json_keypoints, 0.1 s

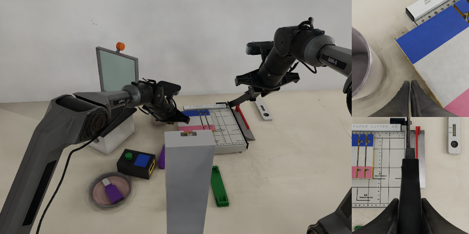R 397 -268 183, 46 1 -89, 1 -100 -1, 20. L 503 -30 12, 46 -31 -83, -55 -84 1, 0. Camera -227 20 603, 78 -7 -62, -9 -100 0
{"right": {"points": [341.7, -268.6, 288.7, 397.3, -247.6, 182.6, 397.6, -287.5, 182.4]}, "left": {"points": [448.0, 7.7, 111.9, 497.9, -37.9, 12.2, 508.9, -21.2, 12.1]}}

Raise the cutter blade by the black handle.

{"right": {"points": [340.6, -268.6, 297.3, 400.7, -239.9, 193.9, 401.6, -294.1, 193.6]}, "left": {"points": [443.4, 7.0, 109.1, 493.6, -38.5, 9.6, 504.6, -21.8, 9.5]}}
